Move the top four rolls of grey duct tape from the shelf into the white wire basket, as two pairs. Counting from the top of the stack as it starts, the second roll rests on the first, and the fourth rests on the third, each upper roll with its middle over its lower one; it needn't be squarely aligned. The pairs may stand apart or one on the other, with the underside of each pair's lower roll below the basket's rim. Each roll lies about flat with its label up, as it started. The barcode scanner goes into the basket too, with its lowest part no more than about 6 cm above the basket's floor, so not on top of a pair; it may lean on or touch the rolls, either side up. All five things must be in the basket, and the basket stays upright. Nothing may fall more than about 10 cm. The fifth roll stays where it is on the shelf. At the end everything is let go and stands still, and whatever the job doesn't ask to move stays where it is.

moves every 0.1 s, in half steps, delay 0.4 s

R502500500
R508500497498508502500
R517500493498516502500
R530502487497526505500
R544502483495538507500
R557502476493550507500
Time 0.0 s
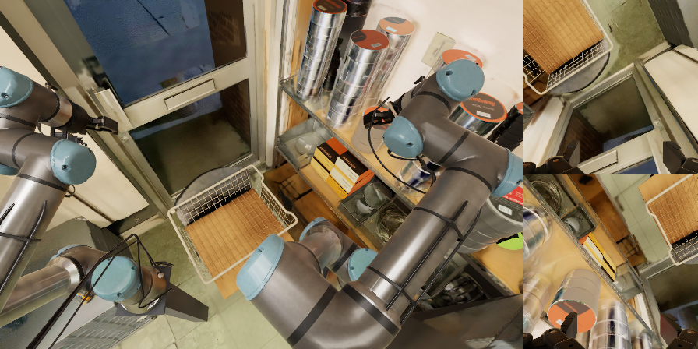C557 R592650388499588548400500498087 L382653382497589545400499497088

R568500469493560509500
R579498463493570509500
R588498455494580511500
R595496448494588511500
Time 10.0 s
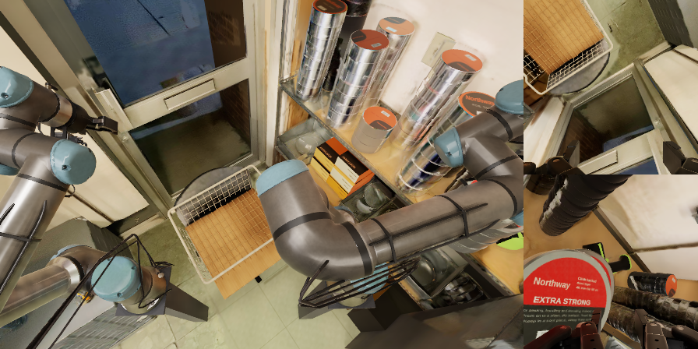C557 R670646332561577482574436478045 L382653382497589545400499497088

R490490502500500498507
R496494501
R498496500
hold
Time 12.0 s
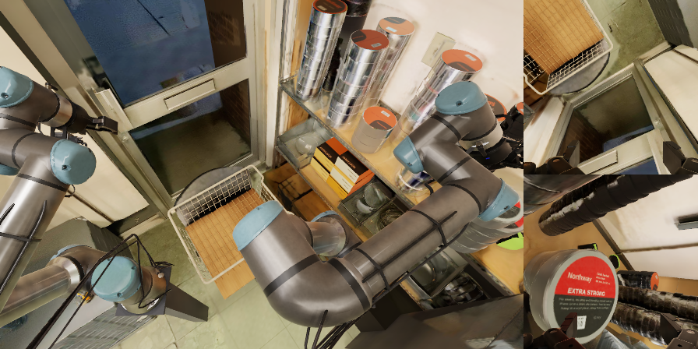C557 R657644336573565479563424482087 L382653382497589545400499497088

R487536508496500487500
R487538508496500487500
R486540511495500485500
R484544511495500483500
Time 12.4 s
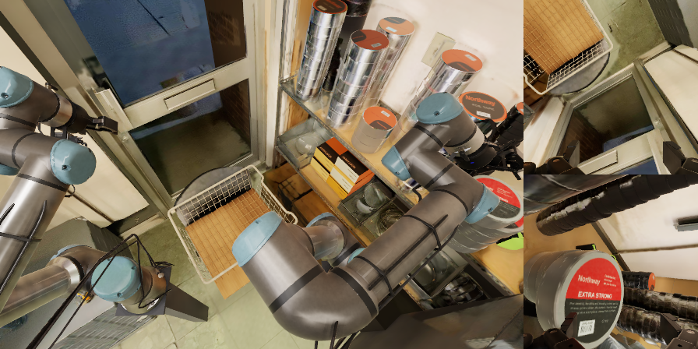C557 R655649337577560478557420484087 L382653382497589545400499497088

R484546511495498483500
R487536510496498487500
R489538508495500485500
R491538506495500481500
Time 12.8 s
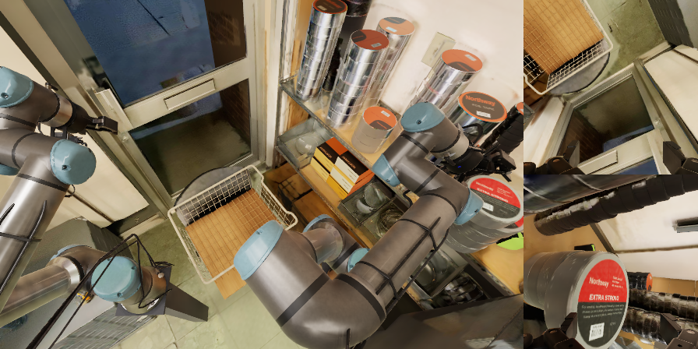C557 R654653338580555477553416485087 L382653382497589545400499497088

R492534503495500483500
R492538501494500479500
R492540501492500479500
R492536501493500481500
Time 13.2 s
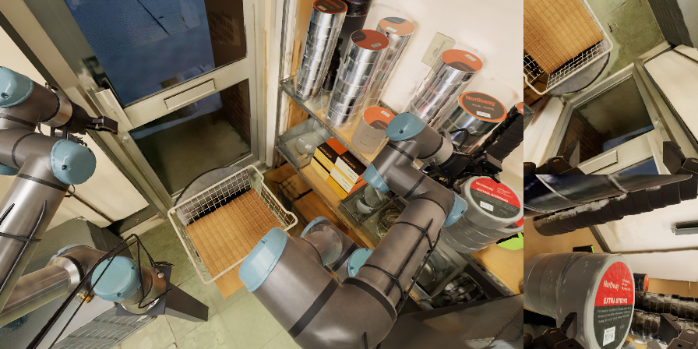C557 R652658339584549476547413487087 L382653382497589545400499497088

R492538501492500479500
R490540502492500477500
R492536501495500481500
R492538499494500479500
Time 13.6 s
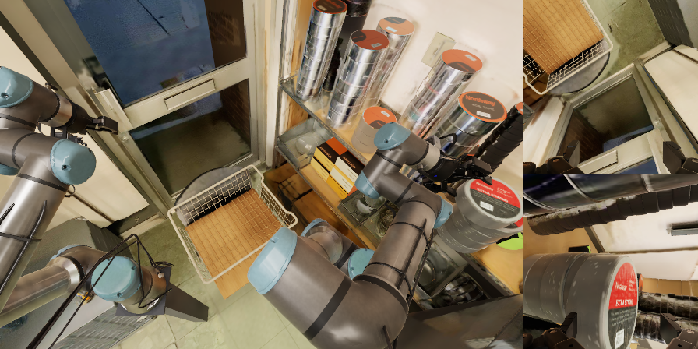C557 R652662340588541475539409489087 L382653382497589545400499497088

R490540500494500477500
R492534499495500481500
R503526495495500483500
R517516491496500487500
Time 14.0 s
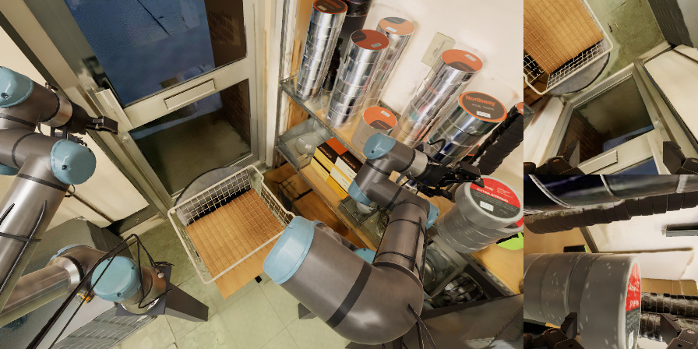C557 R651666340591532474531405492087 L382653382497589545400499497088

R531506489496500490500
R529502489497500492500
R533500489497500494500
R535500488497500494500
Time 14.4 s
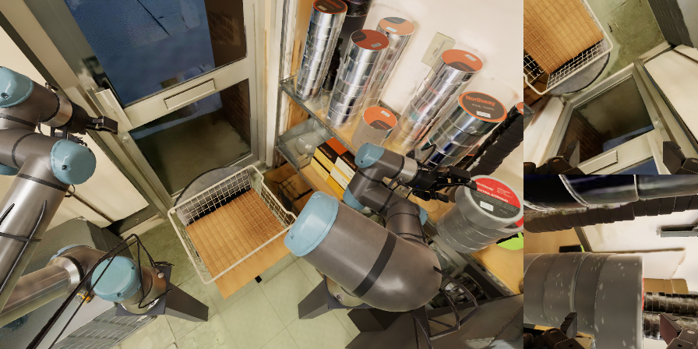C557 R651670340593524474523403494087 L382653382497589545400499497088

R538498488497500494500
R533500489
R523500492499500496460
R513500496500500498460
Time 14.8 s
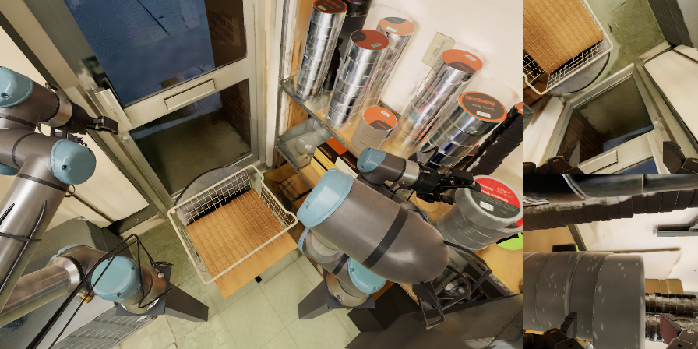C557 R654671339594520473519402495087 L382653382497589545400499497088

R506500497500500498460
hold
R500500500500500500460
R500500500500500500460
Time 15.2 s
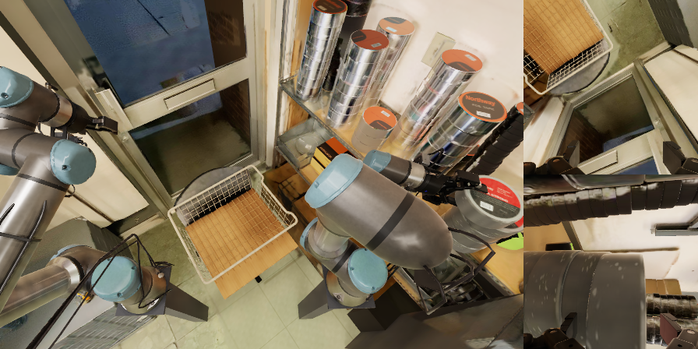C557 R658670338595518473517402496087 L382653382497589545400499497088

R500502500500500500460
R500502500500500500460
R500502500500500500460
hold
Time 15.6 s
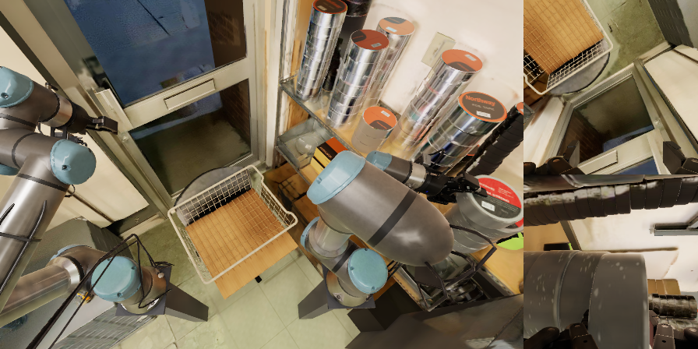C557 R659670337595517473517402496056 L382653382497589545400499497088

hold
hold
hold
R494458501
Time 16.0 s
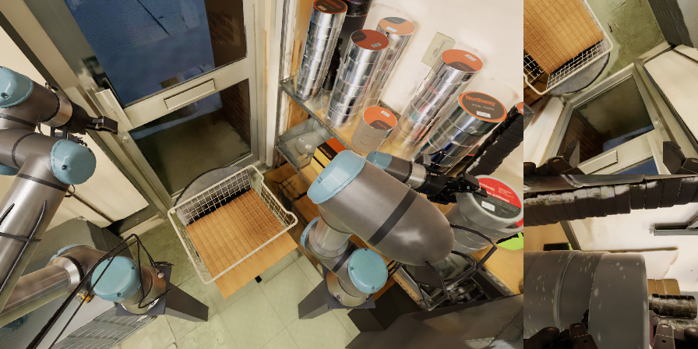C557 R659670337595517473517401496056 L382653382497589545400499497088

R490414502
R472402505500496502490
R457402507501492504460
R444416507501490506460
R437428508501486508460
R432436507501486508460
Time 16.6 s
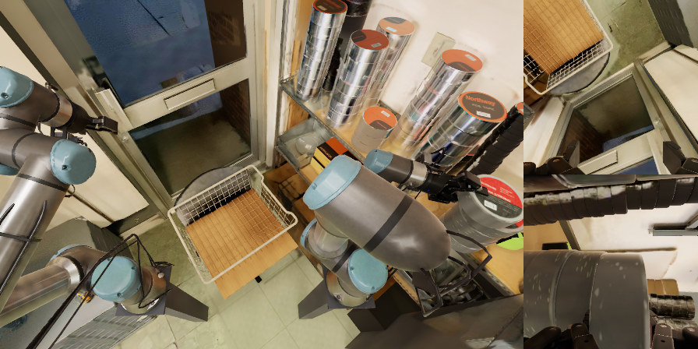C557 R658667338595518473517402496053 L382653382497589545400499497088

R430440507501484508490
R428442508501484508490
R428442508502484510490
R428442508502484510490
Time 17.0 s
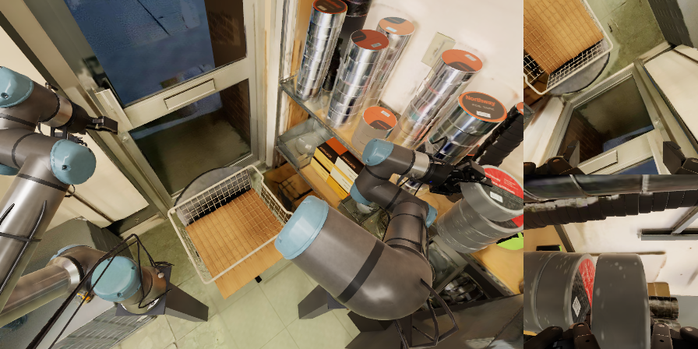C557 R653657339595520477520402497051 L382653382497589545400499497088

R428442508502484510490
R428442508502484510490
R428442506501484508490
R428440506501486508490
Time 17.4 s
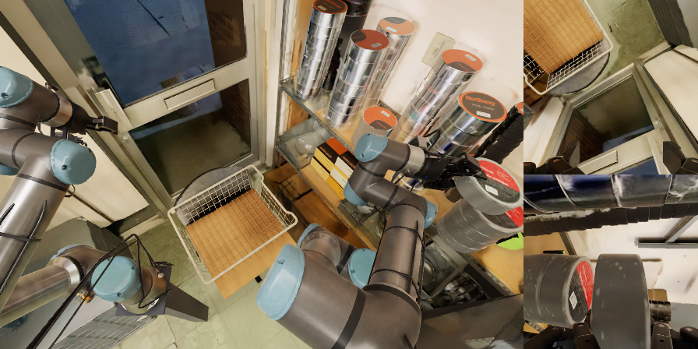C557 R644650340596524483524403499051 L382653382497589545400499497088

R428440506503486508490
R428440506503486508490
R428440506503484508490
R428440506502484510490
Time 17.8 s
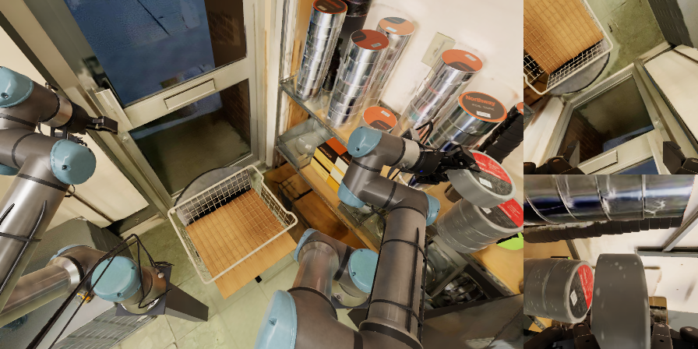C557 R636644341595528490529404500051 L382653382497589545400499497088

R428440506502484510490
R428442506502484510490
R428442506501484508490
R412428508502480510490
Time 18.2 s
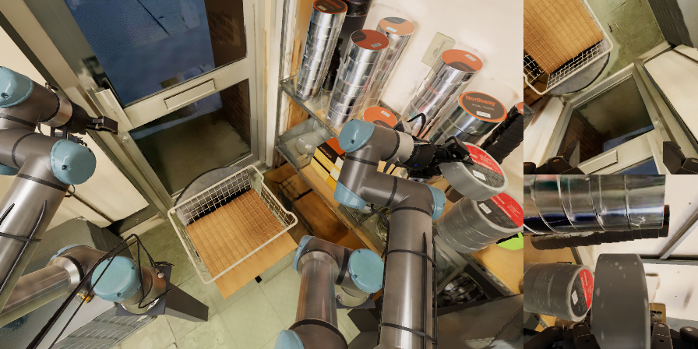C557 R627638343595532496532405502051 L382653382497589545400499497088

R394416511502476514490
R379404514503474516490
R368398514501470518490
R398418507502478514490
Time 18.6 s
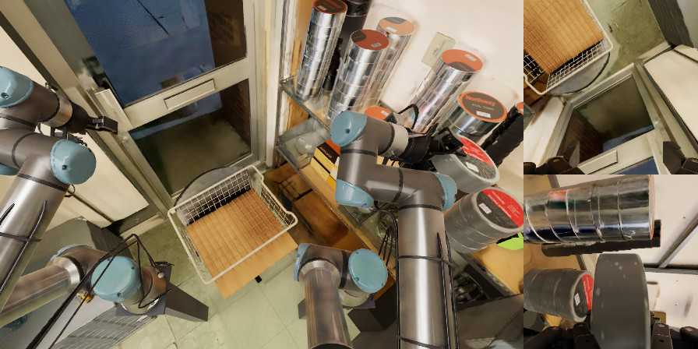C557 R619631344593536502536407504051 L382653382497589545400499497088

R429442502501484508490
R459466499501492504490
R480480499
R490490500
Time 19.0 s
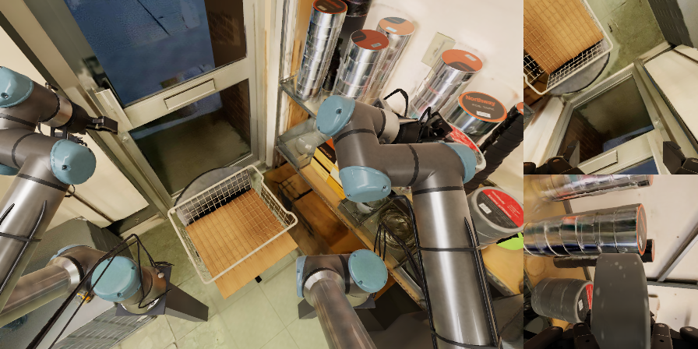C557 R605621346590542513542409507051 L382653382497589545400499497088

R496492499
R498496498
R500498500
hold
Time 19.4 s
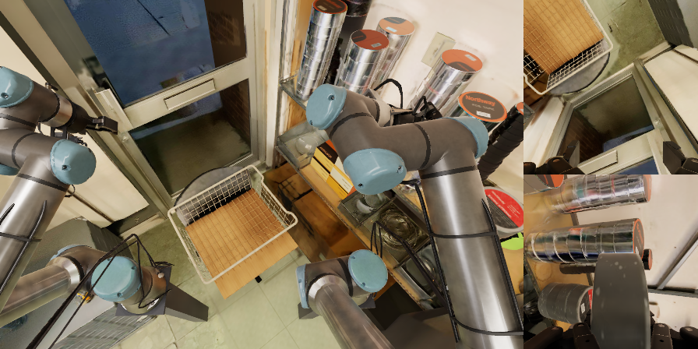C557 R598616346588544517544410509051 L382653382497589545400499497088

hold
hold
R501502506
R493504521500498500490
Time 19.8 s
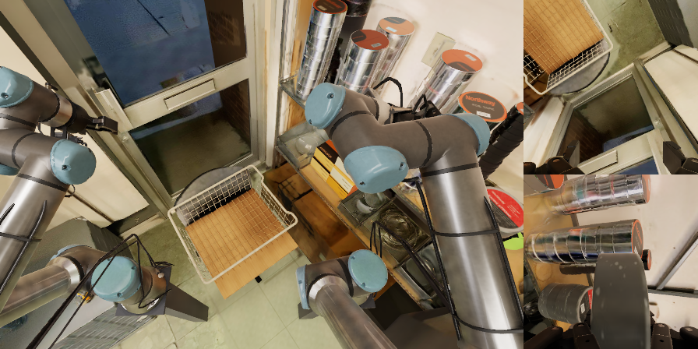C557 R598615346588545517544410509051 L382653382497589545400499497088

R481508546
R466514579500496502490
R448522614501494504490
R429532646501494506490
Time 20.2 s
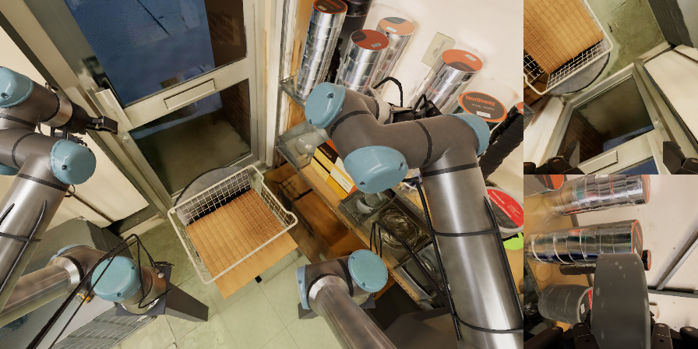C557 R598615347588545517544410509051 L382653382497589545400499497088

R407548675499492506490
R385568701499490506490
R360594722499490506490
R387580675499492506490
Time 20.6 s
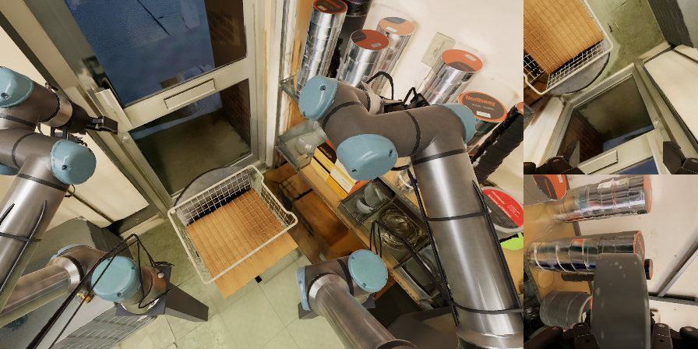C557 R594617355587545519544411510051 L382653382497589545400499497088

R368602684501492506490
R347630690499492506490
R373610651501492504490
R345644666499492506490
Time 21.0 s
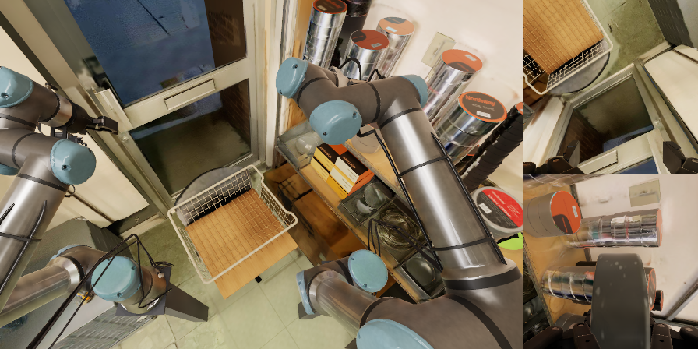C557 R582624378585547522546412512051 L382653382497589545400499497088

R382612619501494504490
R350652634499492504490
R319698645499492504490
R349670616499492504490
